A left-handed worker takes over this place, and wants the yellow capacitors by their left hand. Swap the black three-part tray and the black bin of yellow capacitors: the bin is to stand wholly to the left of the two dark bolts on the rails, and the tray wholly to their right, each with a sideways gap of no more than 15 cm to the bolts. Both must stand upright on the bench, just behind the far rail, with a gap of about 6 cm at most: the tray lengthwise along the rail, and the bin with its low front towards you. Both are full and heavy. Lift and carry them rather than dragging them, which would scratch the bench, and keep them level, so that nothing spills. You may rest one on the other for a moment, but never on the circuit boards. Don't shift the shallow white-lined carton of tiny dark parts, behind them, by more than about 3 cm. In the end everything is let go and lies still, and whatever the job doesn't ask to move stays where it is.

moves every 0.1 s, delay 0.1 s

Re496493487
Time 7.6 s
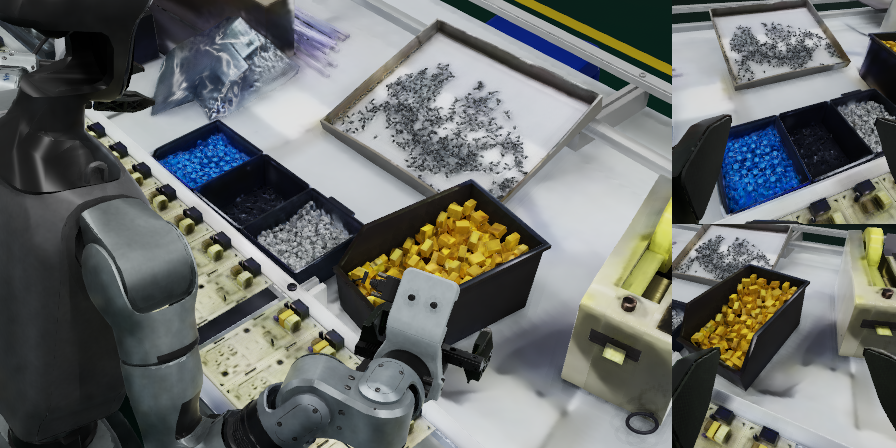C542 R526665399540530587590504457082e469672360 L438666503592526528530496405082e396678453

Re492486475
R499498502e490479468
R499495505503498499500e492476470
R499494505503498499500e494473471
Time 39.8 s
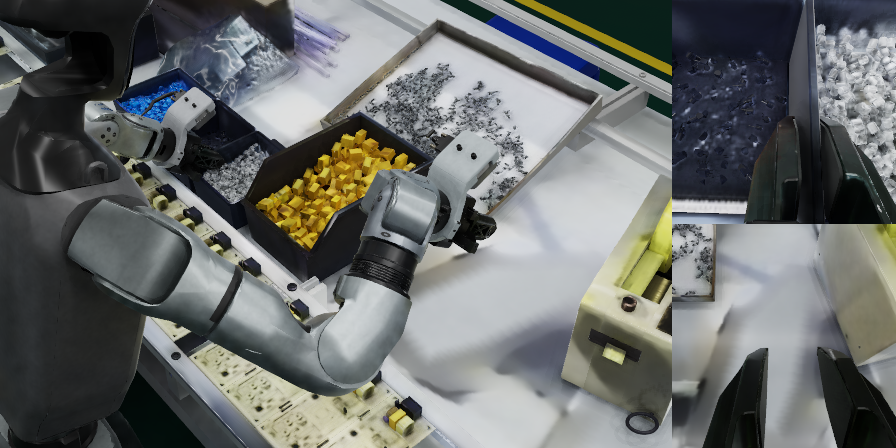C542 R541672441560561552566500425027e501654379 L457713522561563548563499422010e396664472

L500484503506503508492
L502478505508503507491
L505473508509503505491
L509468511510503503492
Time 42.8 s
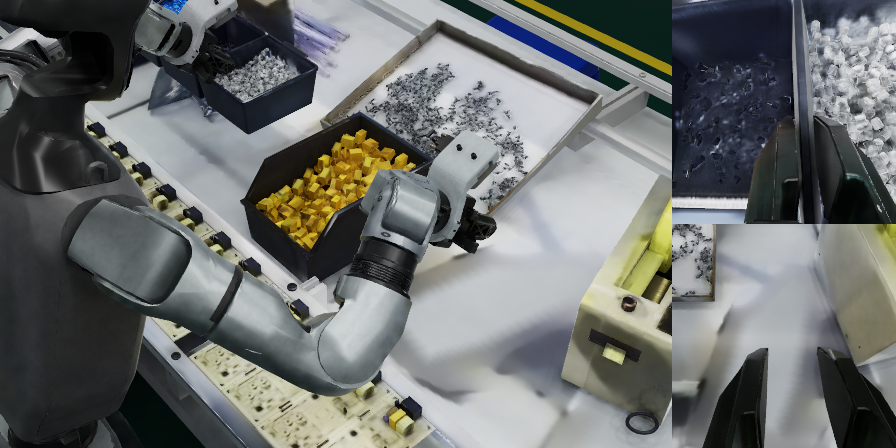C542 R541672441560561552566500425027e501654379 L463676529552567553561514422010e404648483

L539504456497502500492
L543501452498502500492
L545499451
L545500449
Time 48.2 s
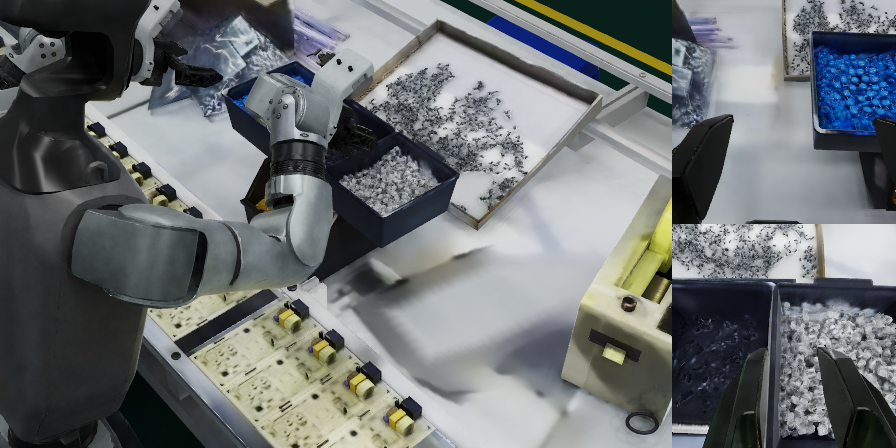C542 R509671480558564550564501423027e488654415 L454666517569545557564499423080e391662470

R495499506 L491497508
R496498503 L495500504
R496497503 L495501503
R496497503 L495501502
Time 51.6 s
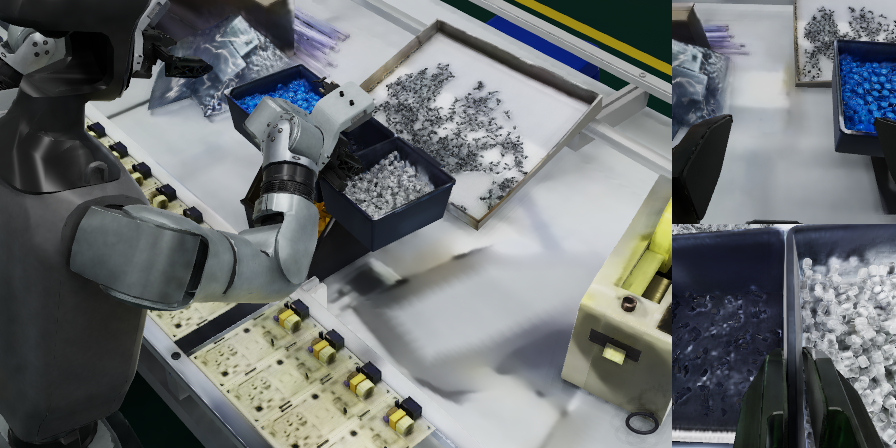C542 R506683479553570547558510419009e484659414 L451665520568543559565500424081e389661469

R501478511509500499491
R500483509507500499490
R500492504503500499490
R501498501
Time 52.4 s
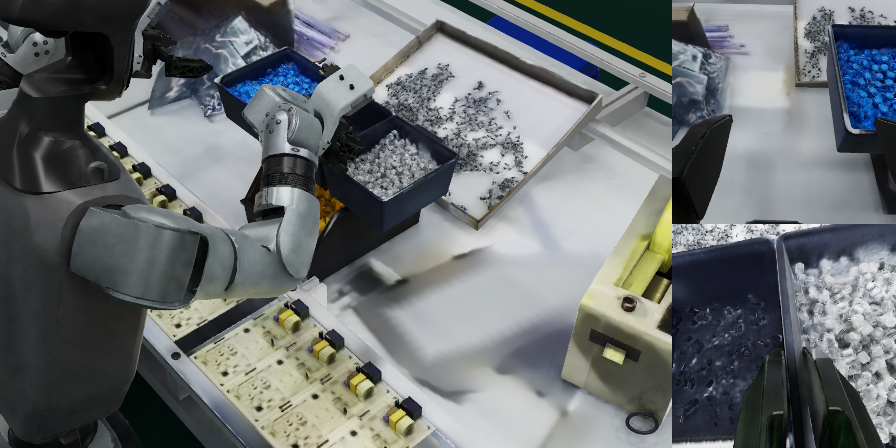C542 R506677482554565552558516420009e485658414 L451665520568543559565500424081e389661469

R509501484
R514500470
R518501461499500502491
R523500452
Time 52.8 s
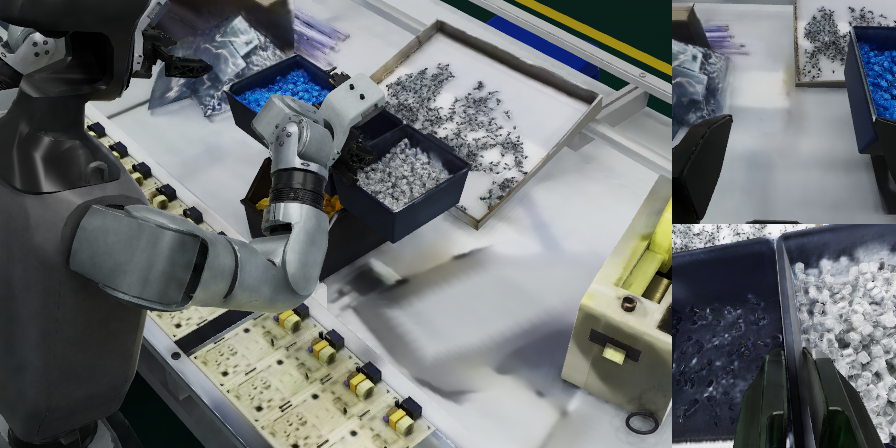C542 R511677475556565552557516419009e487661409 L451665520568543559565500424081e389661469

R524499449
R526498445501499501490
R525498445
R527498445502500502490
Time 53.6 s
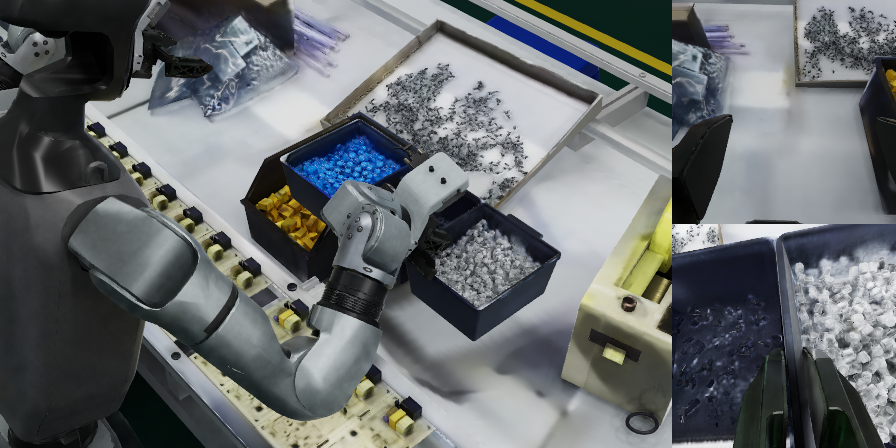C542 R531677437556566550556515418009e494663378 L451665520568543559565500424081e389661469

R532501449502501503490e496490469
R530503453501503502490
R530504455500504500490
R523511466501504501490
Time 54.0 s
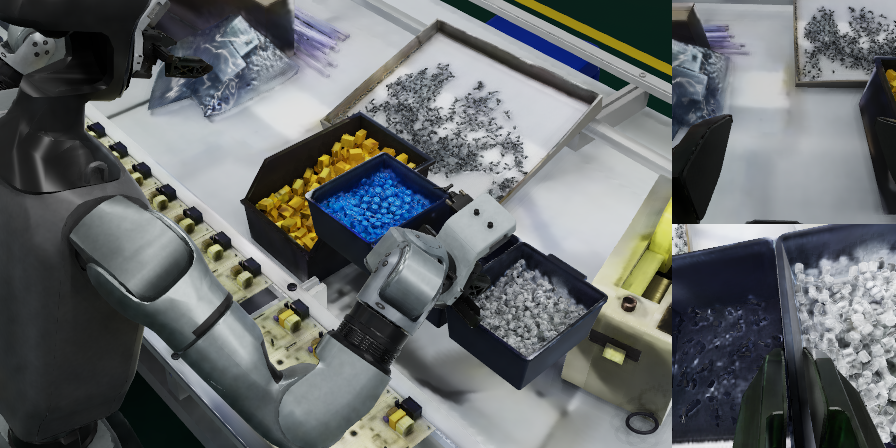C542 R540679422554567551557515419010e494659367 L451665520568543559565500424081e389661469

R516516476502503501490
R512524485503504501490
R510530488502504499490
R508528491502504499490
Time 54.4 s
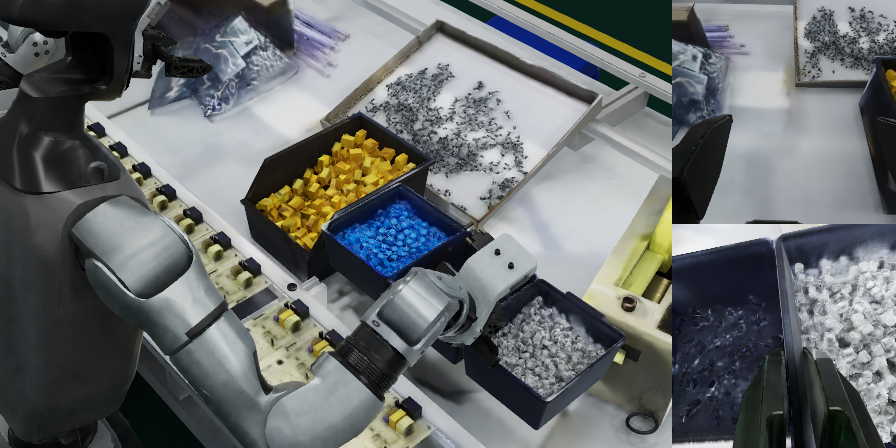C542 R544686416554567551556517419010e491659363 L451665520568543559565500424081e389661469

R506523492501503500490
R506511493501503499490
R507502493502503499490
R506498492502503499490
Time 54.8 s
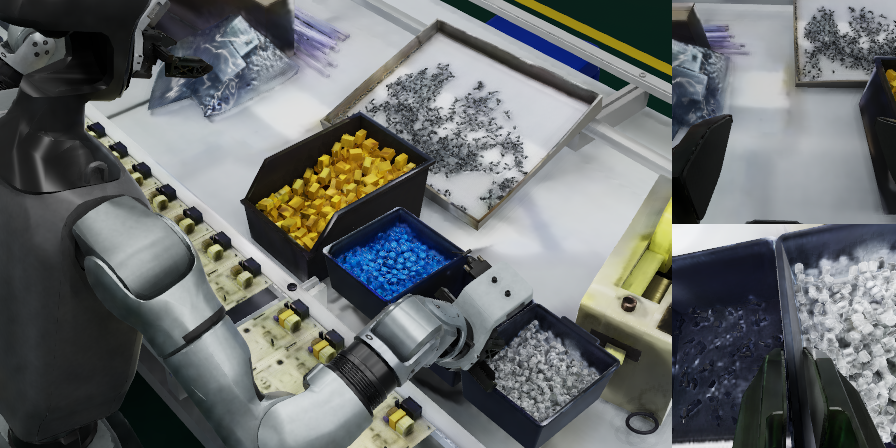C542 R544694415554567551556516419010e489662363 L451665520568543559565500424081e389661469

R505499492502503500490
R505498492501503500490
R506498491501504500490
R505498493501503500490
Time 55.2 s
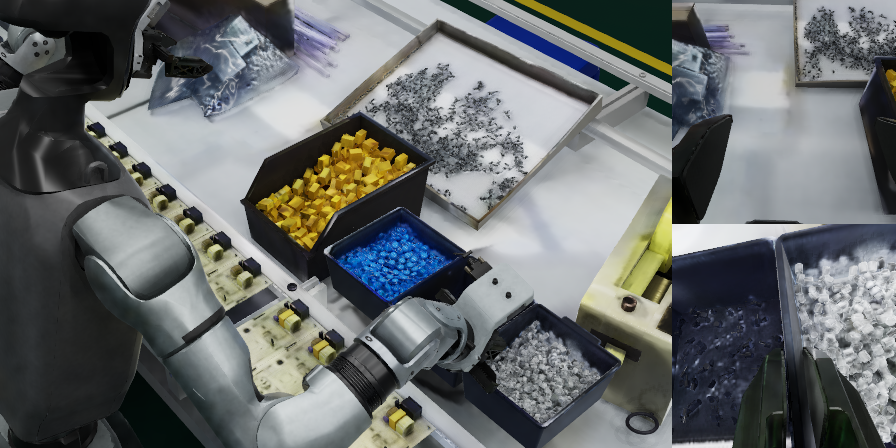C542 R544694415554567551556517419010e489662363 L451665520568543559565500424081e389661469

R504497496
R502497499
hold
hold
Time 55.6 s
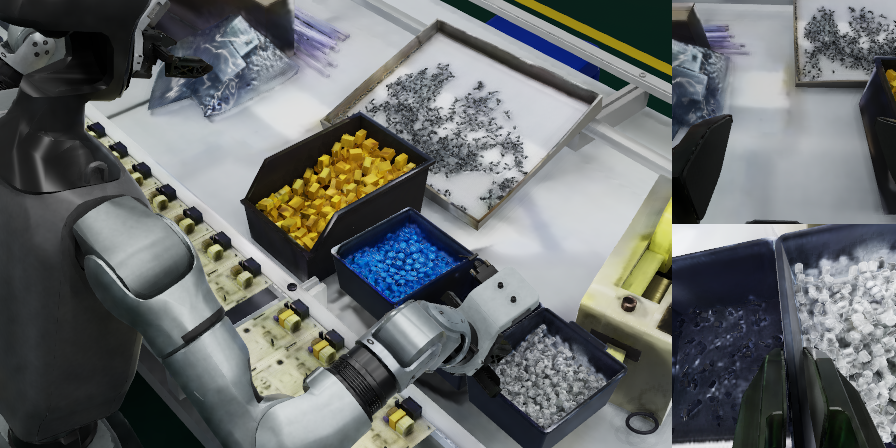C542 R545694414555566550554517418010e489661362 L451665520568543559565500424081e389661469

hold
hold
R499508499
R499515498501499499490
R501524498501498499490
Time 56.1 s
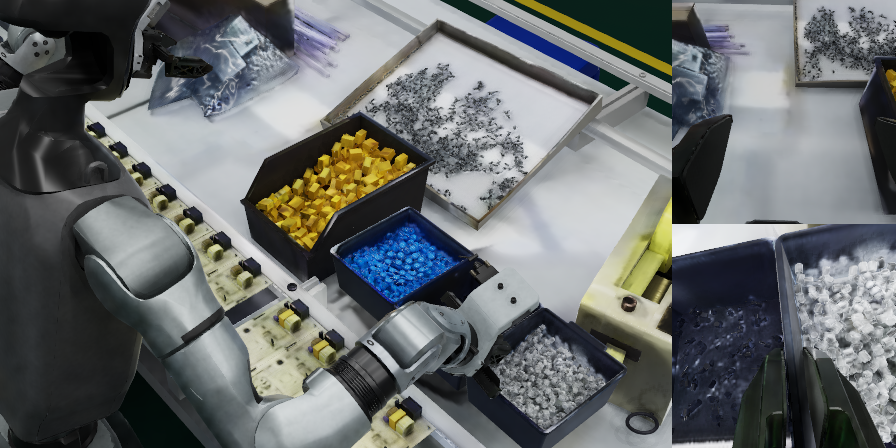C542 R545694414555566551554518418010e488662362 L451665520568543559565500424081e389661469

R502530499501498499490
R504531503
R505530506
R504527506
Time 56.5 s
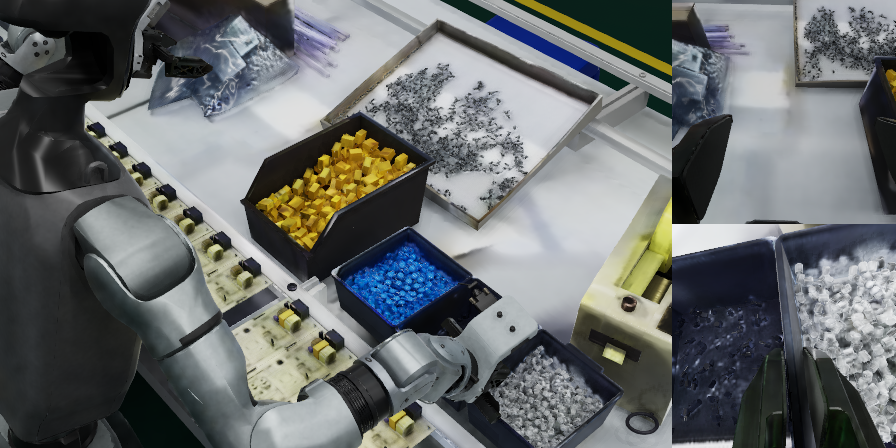C542 R546704413555565553555520419010e487664363 L451665520568543559565500424081e389661469

R503525505
R501519504
R499516504
R499510504
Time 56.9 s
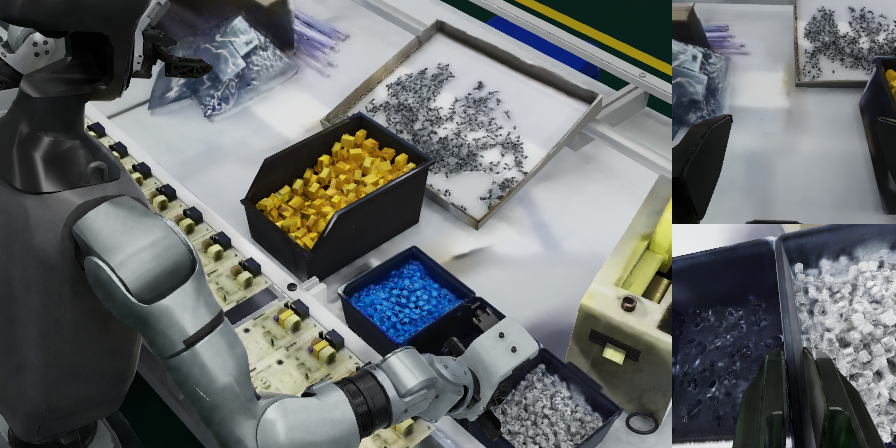C542 R548712413555565552554519418010e487666366 L451665520568543559565500424081e389661469

R498507506
R497506504499498500518
R496506503498499500518
R489517497494499505515
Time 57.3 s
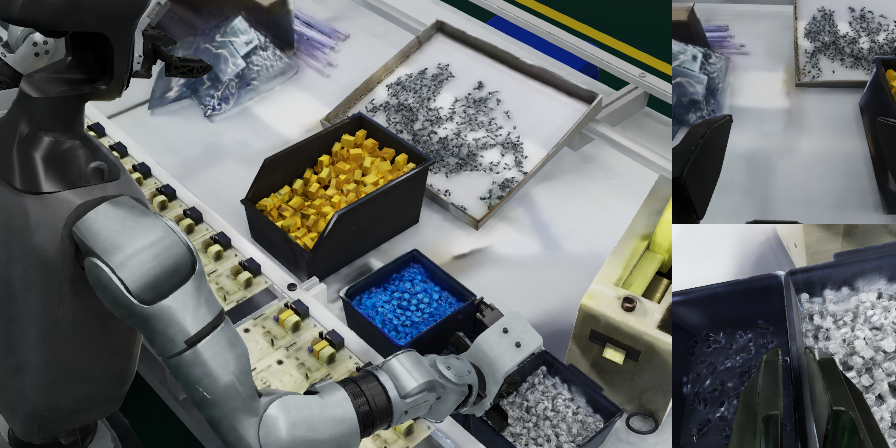C542 R551707417559556557557521421018e487666367 L451665520568543559565500424081e389661469

R482533487490500510500
R482532488490500510500
R482532487490500509500
R486525489492500507500
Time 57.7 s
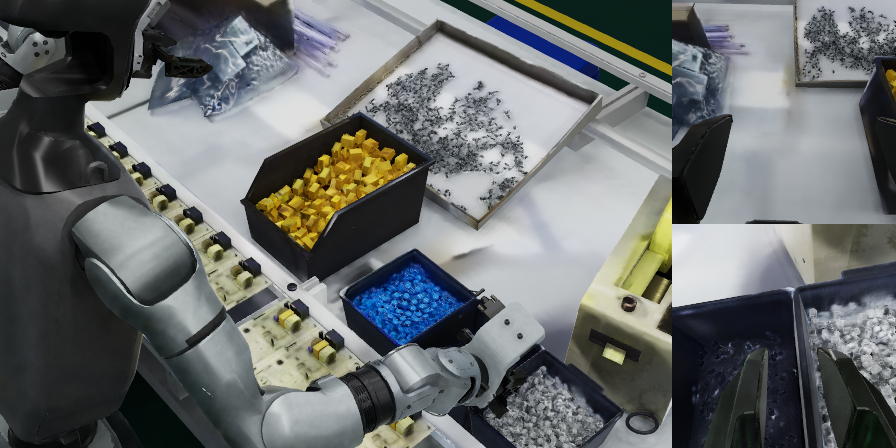C542 R551708417558558557557521421027e487666367 L451665520568543559565500424081e389661469

R491501494493499500500
R494478498494499494500
R494456499496497488509
R493444500498497485509
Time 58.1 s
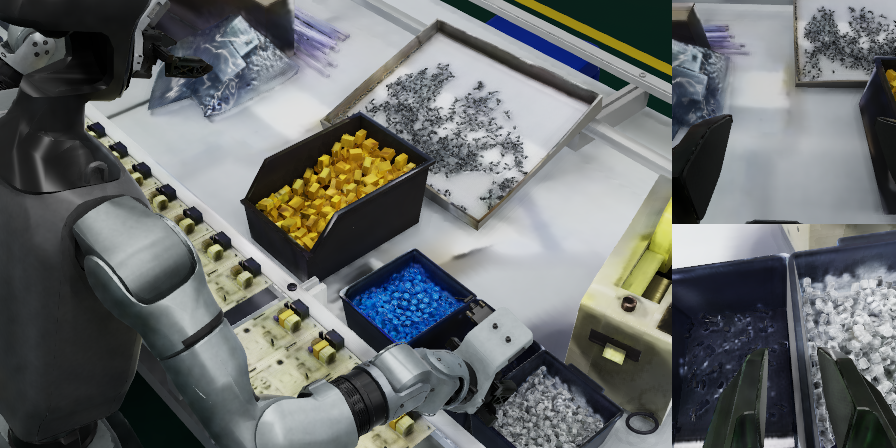C542 R548707415559562552558513419028e486665364 L451665520568543559565500424081e389661469

R485435493502496484536
R478429486505494484532
R480437487506494486534
R486445492507495488519
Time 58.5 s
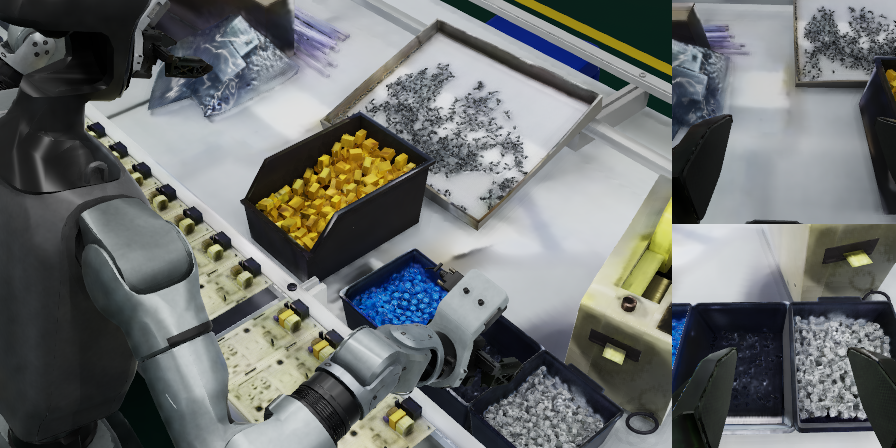C542 R542688410566551555563502423067e481661354 L451665520568543559565500424081e389661469

R493467497505498493509
R498483498503500496500
R501494500
R501498498
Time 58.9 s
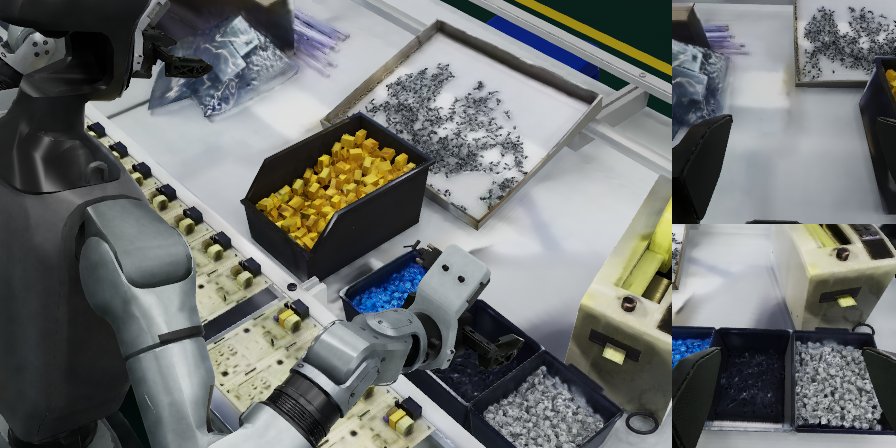C542 R539677409568543560566500425080e478658349 L451665520568543559565500424081e389661469

R501499498
R501500498
R500500498
hold
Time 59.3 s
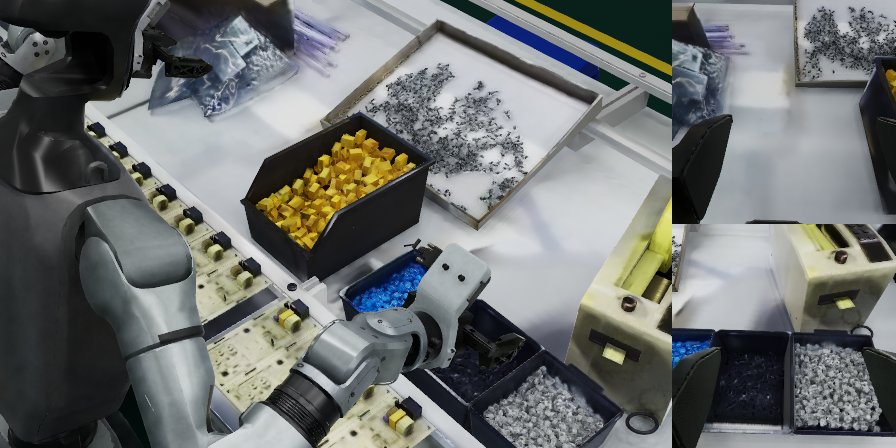C542 R540676409568542559566500424080e478658349 L451665520568543559565500424081e389661469

hold
hold
hold
hold
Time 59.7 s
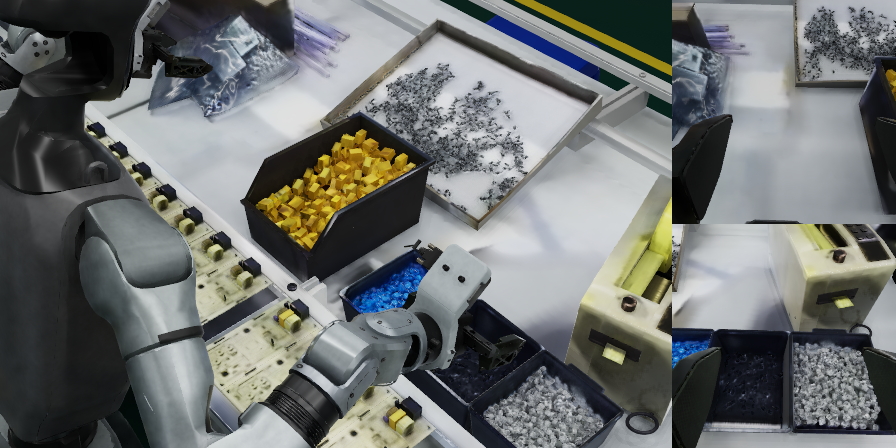C542 R540676409569542559565500424080e478658349 L451665520568543559565500424081e389661469

hold
hold
hold
hold
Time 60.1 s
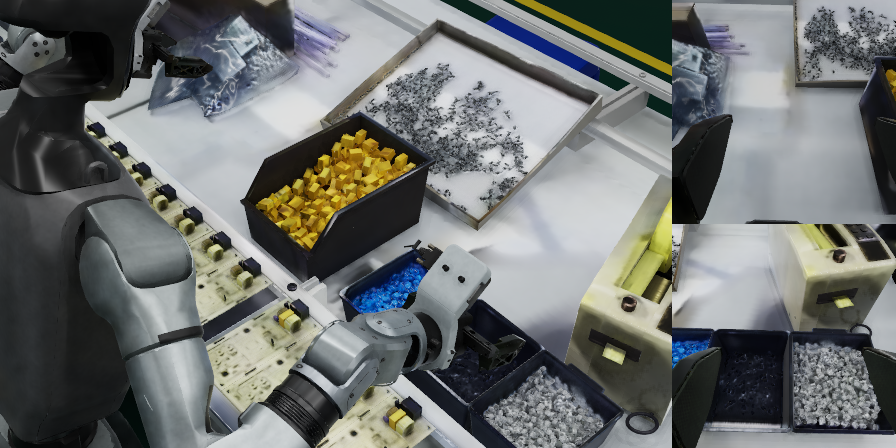C542 R540676409569542559565500424080e478658349 L451665520568543559565500424081e389661469

hold
hold
hold
hold
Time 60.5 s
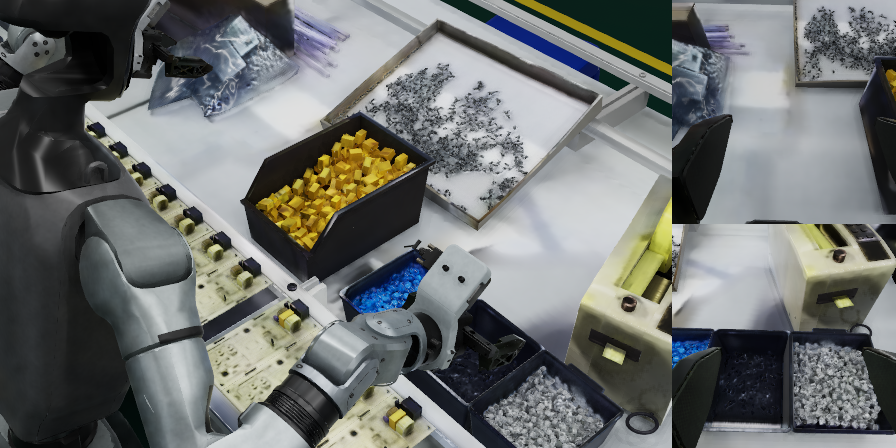C542 R540677409569542559565500424080e477658349 L451665520568543559565500424081e389661469

hold
hold
hold
hold
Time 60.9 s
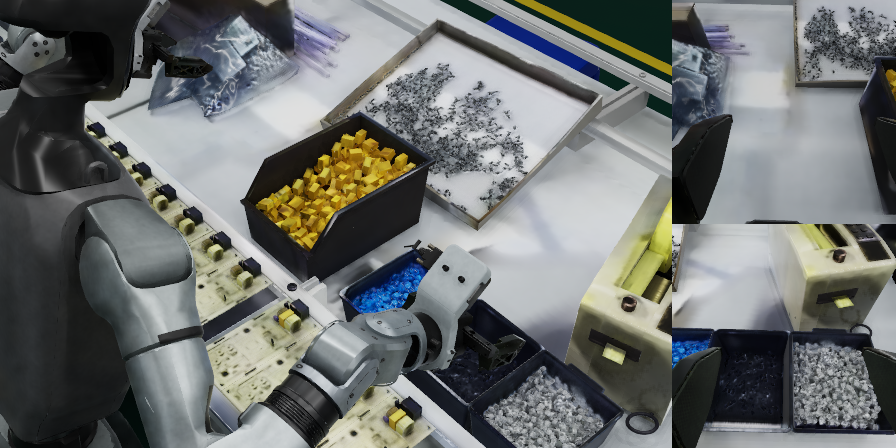C542 R540677409569542559565500424080e477658349 L451665520568543559565500424081e389661469

done
